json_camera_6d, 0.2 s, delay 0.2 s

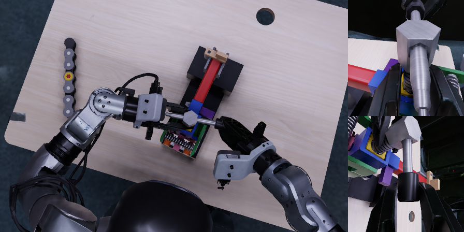R 96 18 826, -58 -57 59, 15 -78 -61, 20. L 29 10 860, 96 19 20, -17 98 -14, 20. Camera 1082, 0 -17 -99
{"right": {"position": [0.096, 0.018, 0.826], "rotation": [-0.803, 0.268, -0.533, 0.145, -0.779, -0.610], "gripper": 0.020}, "left": {"position": [0.029, 0.010, 0.860], "rotation": [0.223, -0.106, -0.969, -0.167, 0.975, -0.145], "gripper": 0.020}}

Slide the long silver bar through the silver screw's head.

{"right": {"position": [0.093, 0.017, 0.829], "rotation": [-0.772, 0.286, -0.568, 0.159, -0.778, -0.607], "gripper": 0.000}, "left": {"position": [0.030, 0.010, 0.860], "rotation": [0.220, -0.102, -0.970, -0.169, 0.976, -0.141], "gripper": 0.000}}
